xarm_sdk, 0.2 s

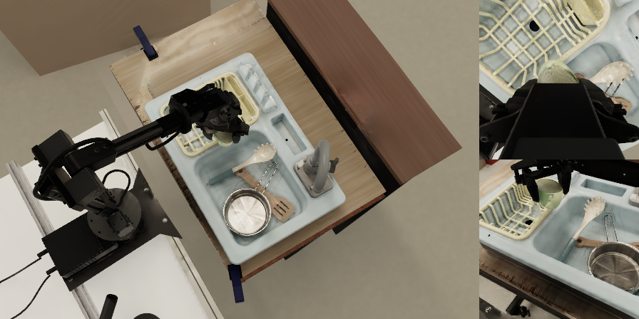R 260 14 148, 2 0 -100, 75 -66 1, 43. Camera 110 -278 1031, 16 25 -96, 84 -54 0
arm.set_servo_cartesian([259.8, 14.3, 147.6, 179.1, -1.0, 48.4])
arm.set_gripper_position(652)

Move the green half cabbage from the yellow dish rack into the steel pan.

arm.set_servo_cartesian([250.3, -20.5, 145.3, 179.6, -0.8, 42.6])
arm.set_gripper_position(408)
